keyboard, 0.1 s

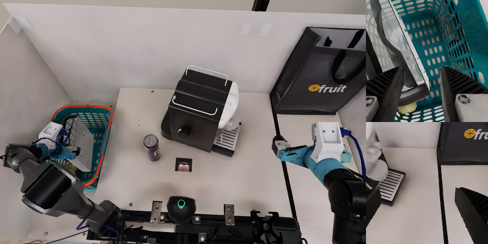R 333 579 283, 6 62 78, 100 -5 -4, 93. L -444 834 368, 17 86 48, 95 -1 -32, 42. Camera 1072, 1 86 51, 100 -1 0

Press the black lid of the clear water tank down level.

L> x1
